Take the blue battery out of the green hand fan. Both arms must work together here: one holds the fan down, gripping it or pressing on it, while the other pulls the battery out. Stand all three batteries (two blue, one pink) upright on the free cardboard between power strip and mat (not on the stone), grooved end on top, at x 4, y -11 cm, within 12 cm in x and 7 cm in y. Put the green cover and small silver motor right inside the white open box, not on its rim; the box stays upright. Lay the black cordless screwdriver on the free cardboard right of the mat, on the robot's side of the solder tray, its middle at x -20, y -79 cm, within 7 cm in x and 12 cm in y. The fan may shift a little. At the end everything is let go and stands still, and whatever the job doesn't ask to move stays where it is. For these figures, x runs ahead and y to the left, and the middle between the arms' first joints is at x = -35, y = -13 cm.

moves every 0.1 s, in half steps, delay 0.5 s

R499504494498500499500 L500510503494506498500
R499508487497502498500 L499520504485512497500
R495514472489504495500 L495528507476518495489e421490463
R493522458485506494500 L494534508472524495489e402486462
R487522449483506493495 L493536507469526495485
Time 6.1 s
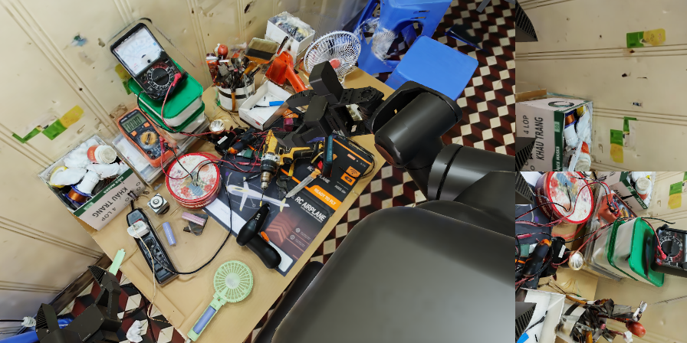C567 R512660353423558526535504594095e610647281 L410659262434527570573498569095e513653164

R489528443479506488495e470514508 L496538509470524494489
R489526443483504493495e500500514 L495536511471524496488
R493512468490502493500 L497520508482514497492
R504520473488506486500 L495520507482514497495
R502528462482508480500e514480581 L500536510475522494492
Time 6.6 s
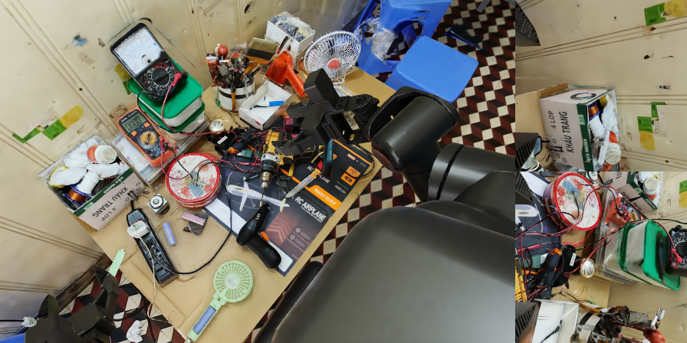C567 R512665346427564524539510592094e608648281 L410667263447543573583506556086e499651158

R500532446476510475500e498488572 L494538508469524495493
R499536433473510473500e504480577 L496538509469526495489
R501540422470510469500e514470584 L493538510470526494492
R505548417471510465500e515462589 L491540509469524495489
R508554417473508461500e504466584 L491538509469524495492
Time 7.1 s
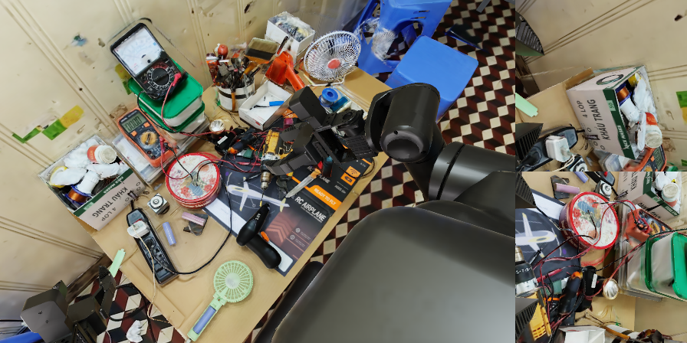C567 R509670335433572517542518589089e608647287 L410676264463561570592512538072e481646158

R505552425480504463494e487478567 L493538507469524495488
R496540433487502471494 L489538505469524495492
R493534438491502474494 L491538506469524495489
R493532438491502474500e458500534 L490536507469524495492
R490532439493504475500e458478569 L493536510469526495488
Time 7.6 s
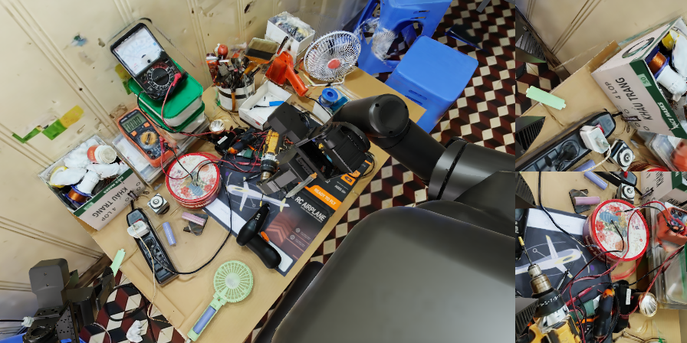C567 R508677321448585509553524582089e609643302 L410687267482581556598513512058e460636163

R493534444497504473500 L491538509469526495492
R497530446499502474500 L491530506475518497491
R498524454500502480500e433460573 L490518503483512500494
R498520464502502484500 L493512503488508499500
R498518472502500487500 L496506502496504499500
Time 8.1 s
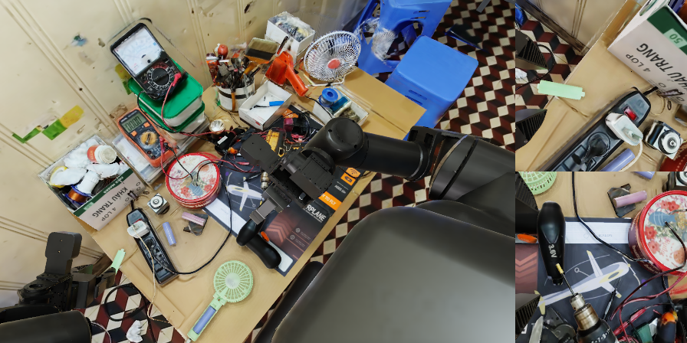C567 R507687304473596500562518576082e601641314 L409697268499594534599506487043e446626176

R496514478500500490500
R499510484500502493500
R499508487502502494500e467484518
R499506487502500494500e468484517
R499506492501500496500
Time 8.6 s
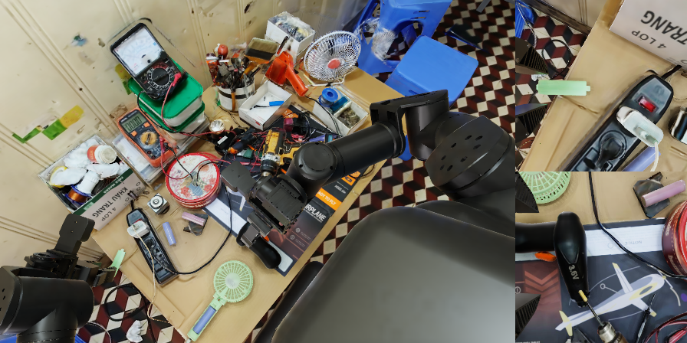C567 R506694293491600500568507573082e587633330 L408703269505598517596500473033e441621189

R499506492501502496500
R499506492501502496500
R499506492501500496500
R501504496e482488512
Re489488509
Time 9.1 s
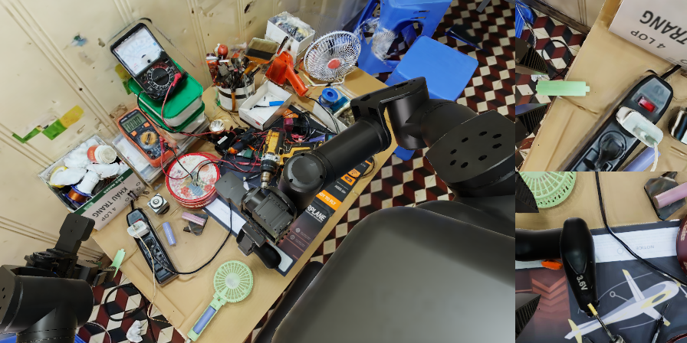C567 R505696288497600500569502572082e578630335 L408703269505598517596500473033e441621189

hold
hold
hold
R500508500 L500510500
R501518498500496500500 L499520502
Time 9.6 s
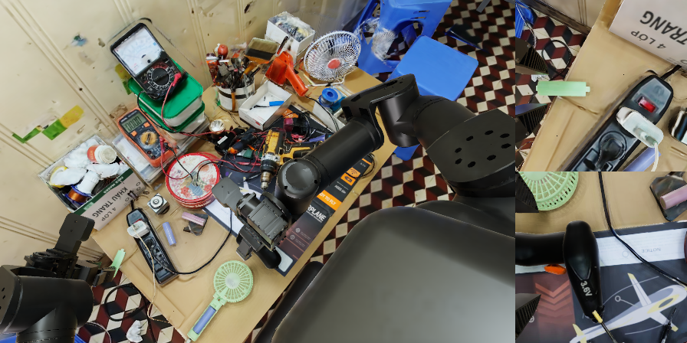C567 R505697287500600500570500572082e575629335 L408703269505598517596500473033e441621189

R503536500500494500500 L503536502498502499500
R501542498500494500500e486488510 L505540506
R504532501e482484514 L506532502
R501524506 L504522501
R502526504 L503518502
R502524501 L506518502
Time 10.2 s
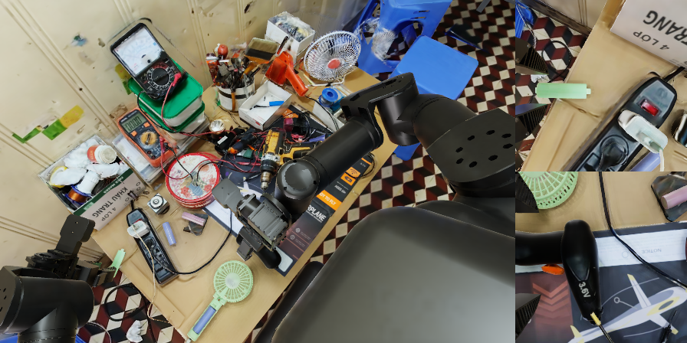C567 R505699287500600500569500573082e574628336 L407706269504598517596501473033e442621190

R503520500 L506514502
R501516498e485490507 L504510501
R501514498e484488508 L503506502
R499512502 L503504502
R500514500 L503504502
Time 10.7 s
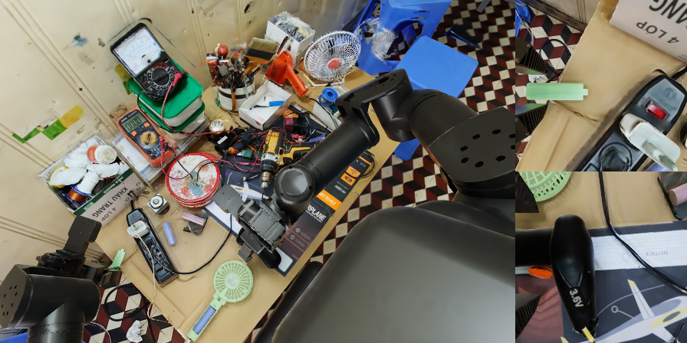C567 R505707287500600500567500574082e572627337 L408712270505598517596500472033e443624192

R499510502 L503504502
R502508501 L503504502
R501508498e488490506
R501506498500498500460e488490506 L502500501500500500474
R499500502500498500460 L502500501500500500474
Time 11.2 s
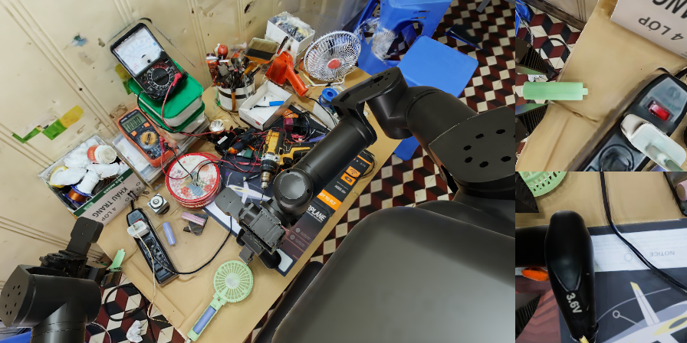C567 R505711286500600500567500574082e570626338 L408714270505598517596500472033e444624193

R500500500500500500462 L502500501500500500481
R502502501500500500479 L500500500500500500487
R502502501500500500479 L500500500500500500487
R500502503500500500479 L500500500500500500487
R500500503
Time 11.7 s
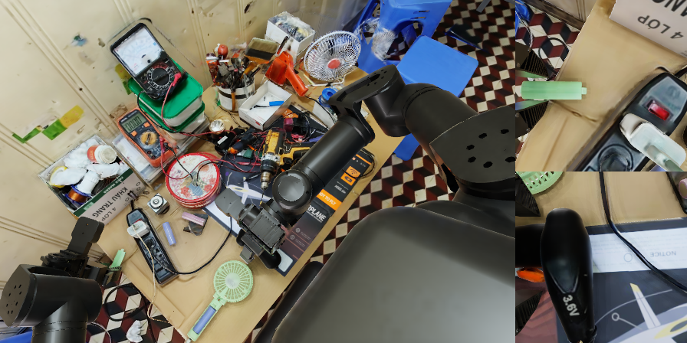C567 R505712286500600500567500574068e568625338 L408714270505598517596500472023e444624193

R502500501
R502500501
R499500502
R500500500
hold
R500478500 L501484498
R500454500 L501468498
R496420499 L508438496
R498400503 L515416496503502500490
R502388511 L540408502508508496490
R508382516e512438535 L562412500511508495490
R514384522e516428536 L574420503512510494490
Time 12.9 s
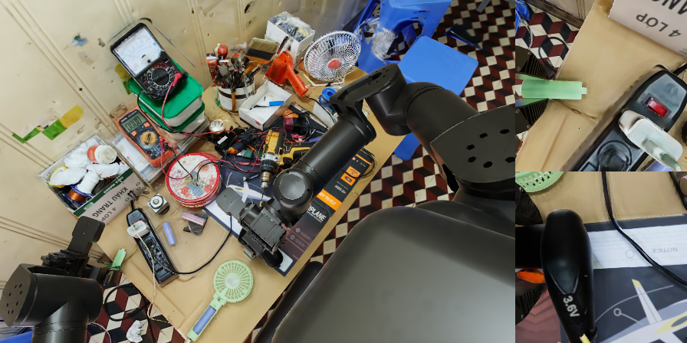C567 R506710287501600500567499574059e569624339 L409712270505598517596500472020e444624192

R517386524 L579428507512512494490
R518406523 L568446512511510495490
R517424524500496503490 L561460514509508494490
R514448518e520446514 L542476510506506495490
R519456526e531442512 L540482519508506496490
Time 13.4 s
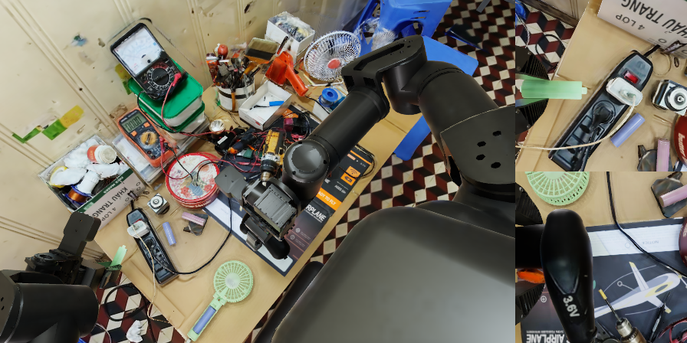C567 R509685290501600499567500574059e573613345 L419693269509597521595498468020e440619183

R530458534 L549486528509508494490
R537470541 L558492536510510493490
R537482541 L554496538510510493490
R540490543 L554496538510510493490
R542494545500498503490 L552496537512510494490
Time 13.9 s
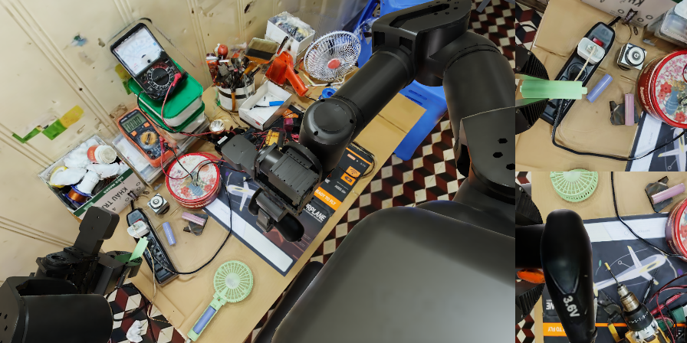C567 R515666296501600499566500575059e581599350 L434681273515595528592497461020e441619179

R543496546 L554496538513510492490
R542498547 L554498538511510491490
R540498548 L553498540510510493490
R541496549 L551498539510510493490
R541496549502498501490 L552498537510510493490
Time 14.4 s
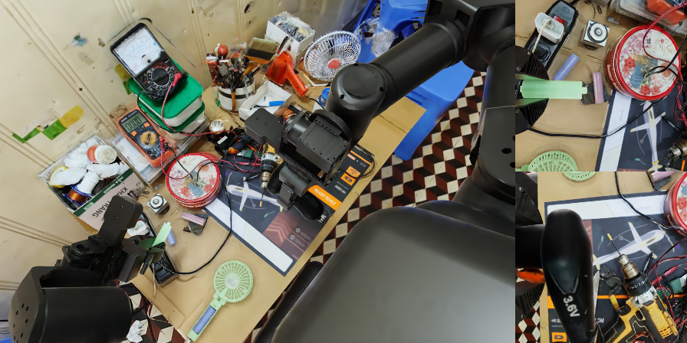C567 R526661307501600499566500576059e598589349 L447680282523591535588496453020e443624183

R541498549 L549498538510508493490
R542498547 L551498539510508493490
R541496549 L552498537510510493490
R541496549 L552498537510510493490
R541498549 L550500536510510493490
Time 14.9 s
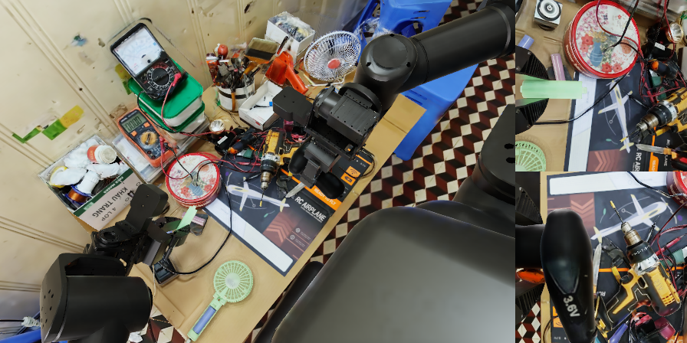C567 R538661319500600499565500576059e614581342 L461679292532585542583496444020e447629187

R541498549 L552500537510510493490
R541496549500498500490 L552502537509510494490
R541496549 L553500536509510494490
R541498549e514478483 L550500536510508493490
R541498549e512478484 L550500536510508493490
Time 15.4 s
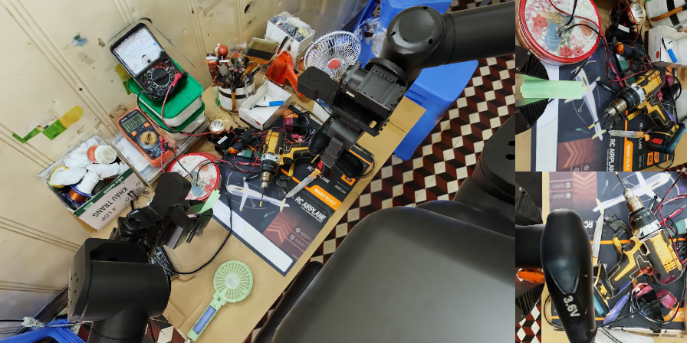C567 R549661331500600500564500577059e624575334 L474678303541578547578497437020e451633193

R545498547 L550502536507510493490
R542498547 L537502527506508495490
R541496546 L524502517505504496490
R541496546502498501490 L509502509
R541498549 L503502502
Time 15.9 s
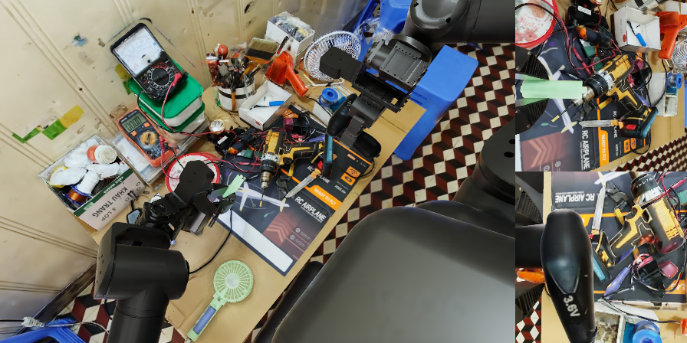C567 R561661343500600500563500578059e629572329 L488677313550571550572499431020e456637199

R540498548e505490493
R541496546e502484494
R543496546 Le489490502
R543498546 Le489490502
R538498547499500502490 L494500498
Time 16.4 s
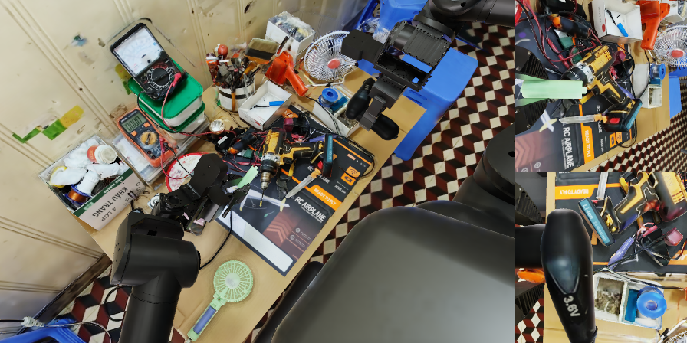C567 R573661355501600500562500578059e632571326 L495677318554566551569500427020e459638202

R538498547e498478496
R535500544e495462497
R543504540501498498490
R539514535
R533520533
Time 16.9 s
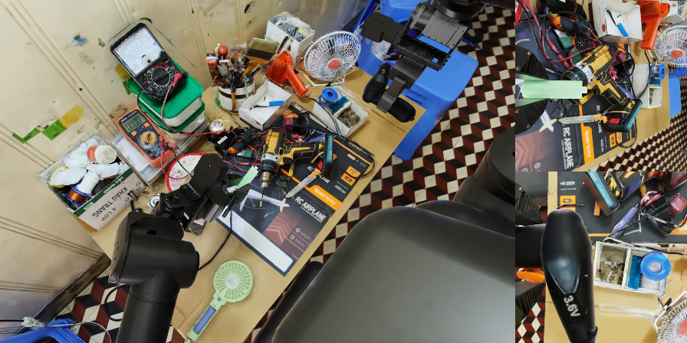C567 R585661367501600500562500578059e633571324 L495677318554567551569500427020e458638203

R529530528500498500490e489484509
R524538525e486488512
R526546519
R520552517
R515560513 Le490492503
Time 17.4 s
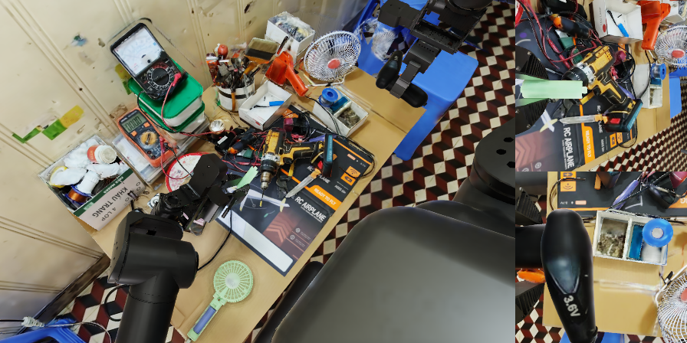C567 R595662378500600500562500579059e632567324 L495677318554567551569500427020e458637202

R515562513497498500490 Le490490503
R515562510
R513562512
R513564512
R515564513
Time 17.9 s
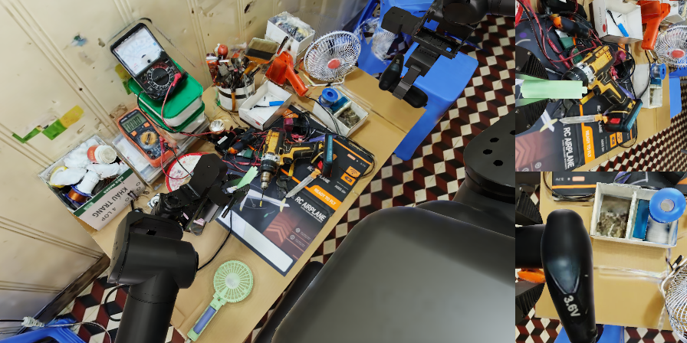C567 R601673385500600501561500579059e629567327 L495677318554566551569500427020e458637202

R513564509
R511564508
R506560502
R504552501
R501542498
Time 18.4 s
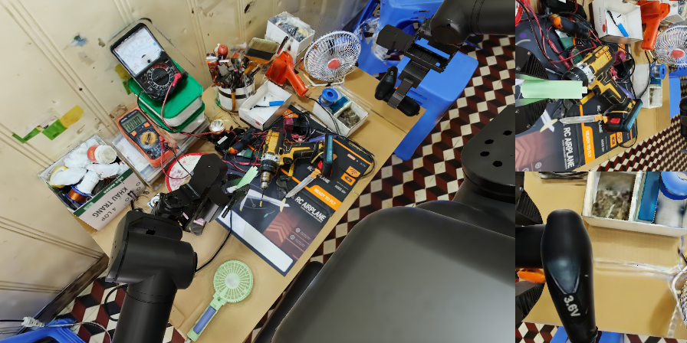C567 R604690388499600500560501580059e625573333 L495677318554567551569500427020e457636202

R501534498
R501526498
R500522500
R498518499 Le492492501
R497516498 Le490490503
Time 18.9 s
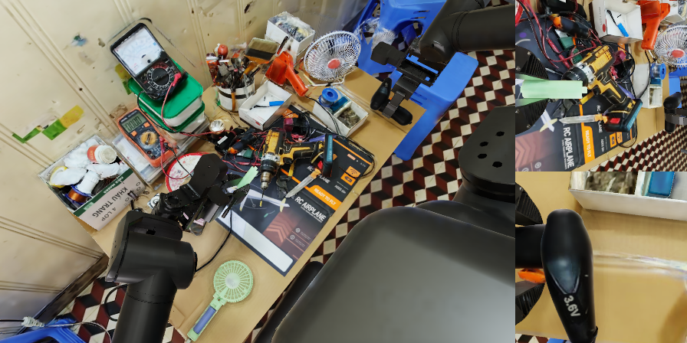C567 R606704390500600500560501580059e620580338 L495677318554567551569500427020e456636202

R498514499
R497508500
R497508500
R496512499
R497512498
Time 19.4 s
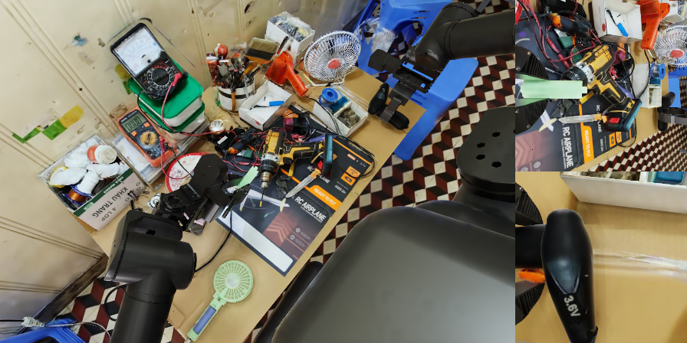C567 R606710390500600500560501580059e618583339 L495677318554566551569500427020e456636202

R498506499
hold
R497502498
R497502498
hold
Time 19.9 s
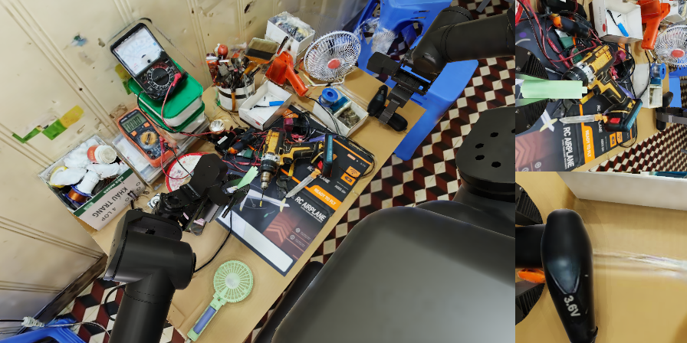C567 R606713390500600500560501580059e616585340 L495677318554567551569500427020e455635202

hold
R498500499500498500521
R498500499500498500521
R500498500500498500518
R500498500500500500508
R500480500
R500460500
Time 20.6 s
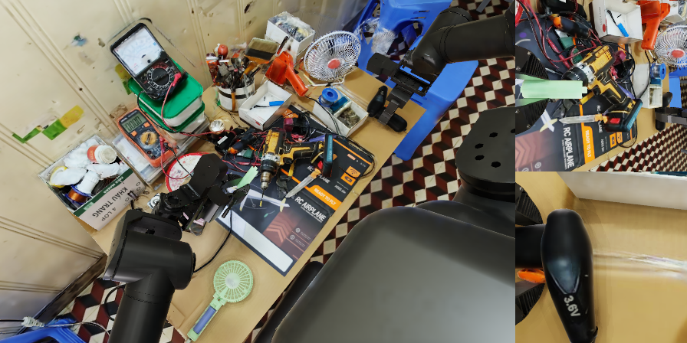C567 R606713390500600499560501580060e616585340 L495677318554567551569500427020e455635202

R488428499502498501500
R476406493500496503500
R451408480501488506500
R432420468501482508500
R420432457500478510494
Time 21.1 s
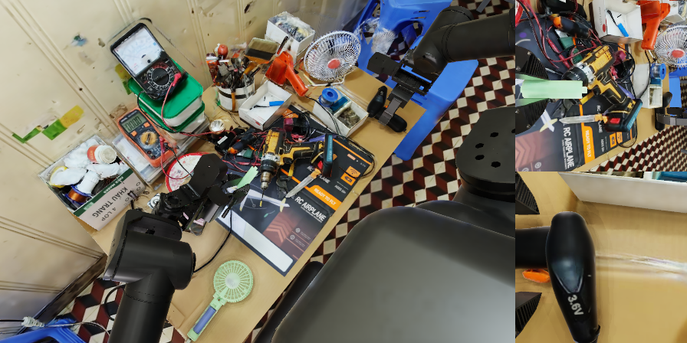C567 R607710389500600499560501580079e618583339 L495677318554567551569500427020e455635202

R418438456500476510494
R424454458500478510493
R435464464499480509495
R459476475499486504500e500482497
R456482476501484506500e498484499
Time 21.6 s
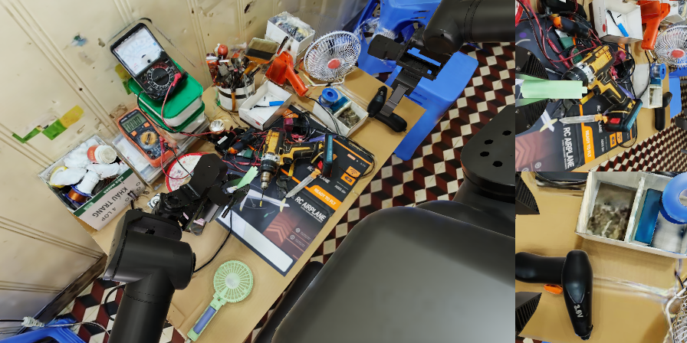C567 R597690384497600499553502585079e626573332 L495677318554567551569500427020e455635202

R452486468500480507500
R444488465499478509500
R446488466500478507500
R444488465501478508493
R441488465500476510493
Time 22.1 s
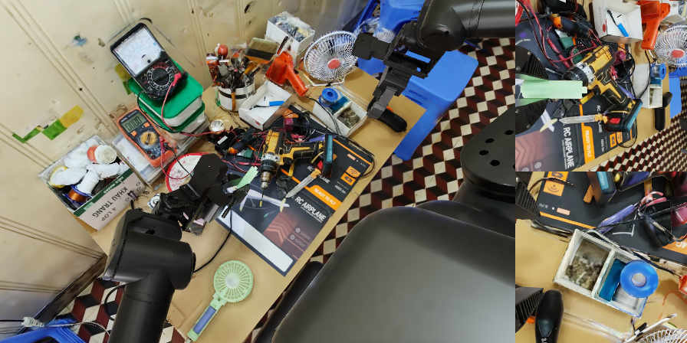C567 R581680375490599498537506593071e628568329 L495677318554567551569500427020e455635202

R443488467499476509493
R443490467499478509500
R444490465500478510500
R444488465500478510500
R443488467499476509495
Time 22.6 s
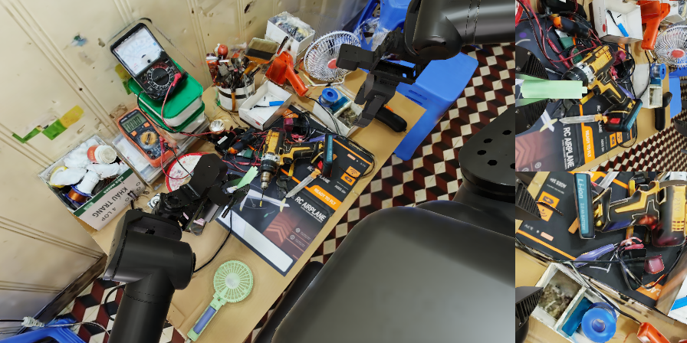C567 R568677366484599495519508598068e628567329 L495677318554567551569500427020e455635202

R442488468500476510495
R443488467501478508494
R445488463500478507500
R444488465499478509495
R443488467500478510500
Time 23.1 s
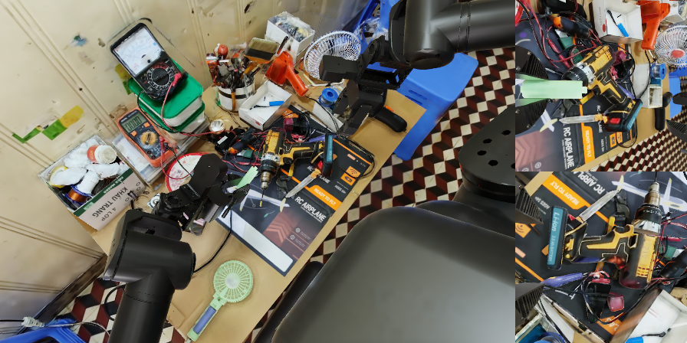C567 R554674357477597490498509600063e626568331 L495677318554567551569500427020e455635202

R443488467500478510495
R443486467500476510500
R443486467500476510500
R443486467500478510500
R443488467500478507495
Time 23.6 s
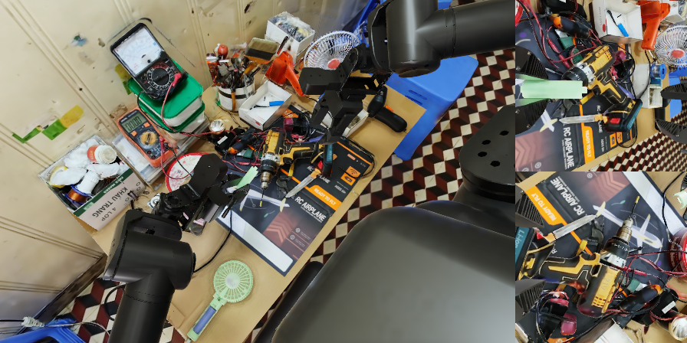C567 R540672349472595485478509597055e623571334 L495677318554567551569500427020e455635202

R443488467500478507500
R443486467500478510494
R444486468500478510500
R444488468500478510500
R444488468500478510500
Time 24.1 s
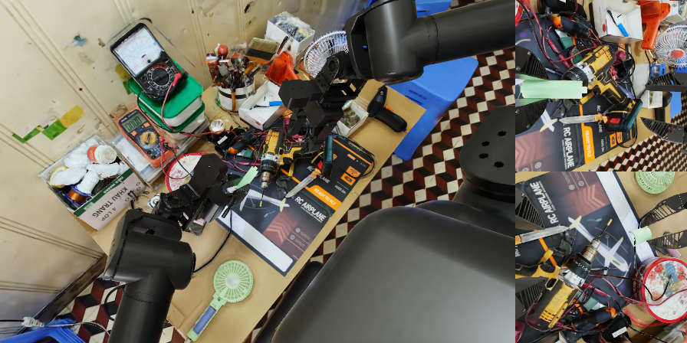C567 R526669340469593479458507590051e618576339 L495677318554567551569500427020e455635202

R449492471501480508495
R453496474500480507495
R472498485499488504500
R479508488
R478516487500498503500
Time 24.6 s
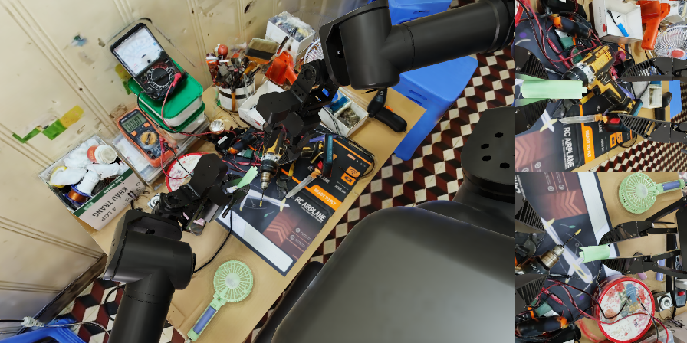C567 R512666331467590472440503580045e610583344 L495677318554567551569500427020e455635202

R482514487e486528502
R490516493e490526500
R491516491
R493514493
R493512495
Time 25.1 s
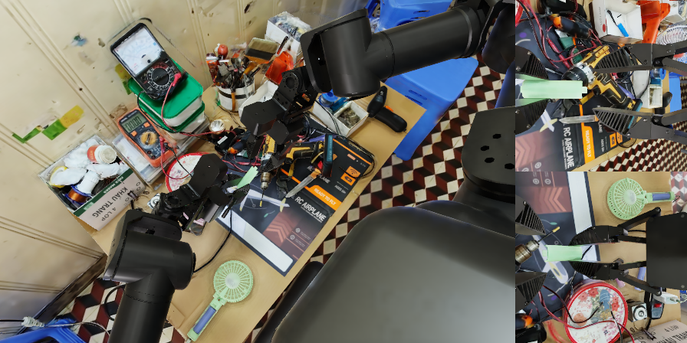C567 R503667325466588468432500573040e604588347 L495677318554567551569500427020e455635202

R495512497
R498510499
R498510499
R497510498
R496512495
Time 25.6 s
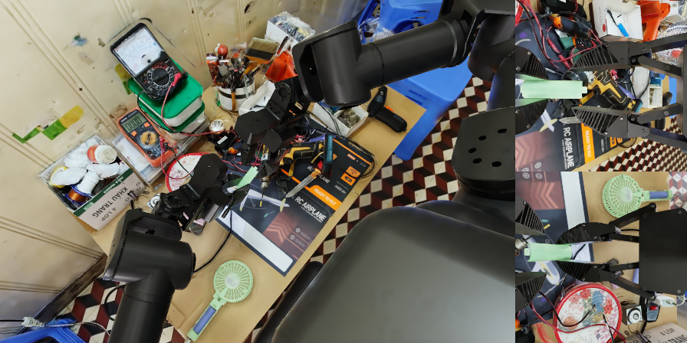C567 R500670323465588467431500573040e601593347 L495677318554567551569500427020e455635202

R498508499501500498460
R500504500501500498460
R500502503500500500470
R500500503500500500480
R500500503500500500480
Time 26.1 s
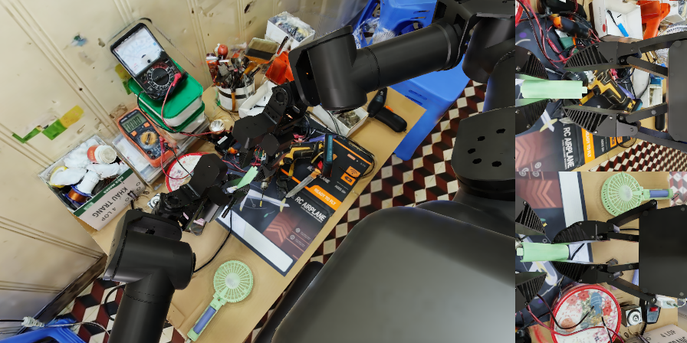C567 R499672322465588467431500573040e600594347 L495677318554567551569500427020e455635202

R500500503500500500480
hold
hold
hold
hold
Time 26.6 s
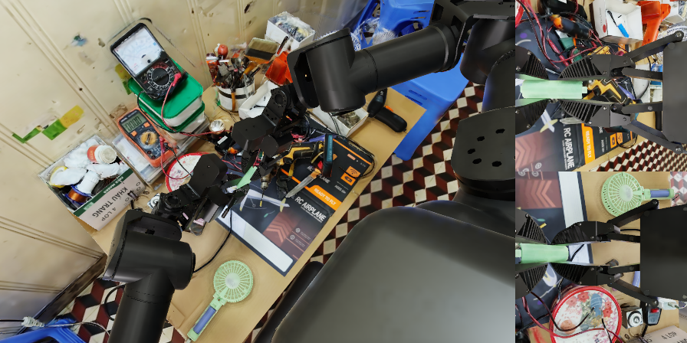C567 R498673321466588467431500572020e599595347 L494677318554567551569500427020e455635202

L502500501500502500514
L500500500500500500513
L500500500500500500511
hold
R504496505 L491488491
R509490511 L482478484
R515488530500508500490 L467472477497494500500
R518488547500516500490 L461470472497488498500
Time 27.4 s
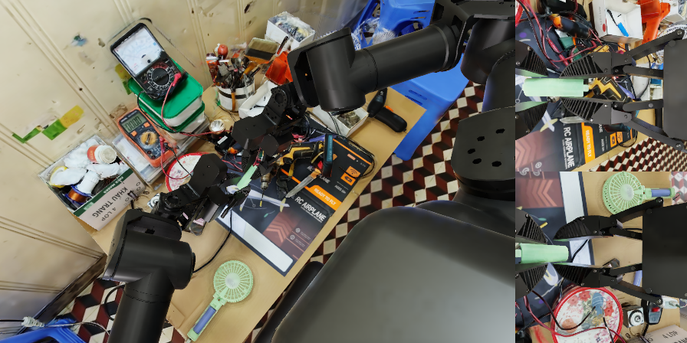C567 R499673322466588467431500573020e600595347 L495677318555567551568500427030e455635202

R515500558500526500490 L465486480493476495500
R511510560500532500490 L474506489490466493500
R513514561501534498490 L485516490490466490500
R512514563500536500490 L487516491491466489500
R510514561500536500490 L486518492488464489500
